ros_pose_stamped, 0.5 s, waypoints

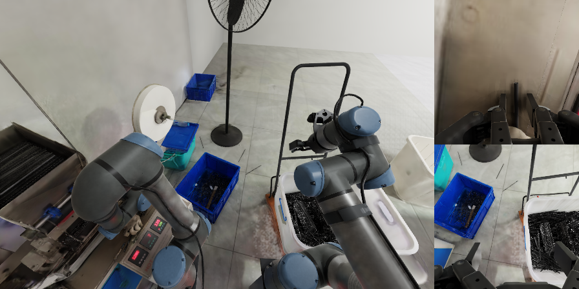R 376 -281 1113, 48 0 -88, -1 -100 -1, 87. L 298 511 624, 0 -1 -100, -12 -99 1, 27. Camera -118 43 1648, 69 4 -72, 5 -100 -1
right_pose: {position: {x: 0.3762, y: -0.2806, z: 1.1133}, orientation: {x: -0.969, y: 0.007, z: -0.247, w: 0.004}}
right_gripper: {position: 0.0875}
left_pose: {position: {x: 0.2984, y: 0.5110, z: 0.6242}, orientation: {x: 0.998, y: -0.061, z: 0.000, w: 0.003}}
left_gripper: {position: 0.0269}

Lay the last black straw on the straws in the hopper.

right_gripper: {position: 0.0876}
left_pose: {position: {x: 0.2987, y: 0.5106, z: 0.6242}, orientation: {x: 0.998, y: -0.061, z: -0.001, w: 0.003}}
left_gripper: {position: 0.0002}
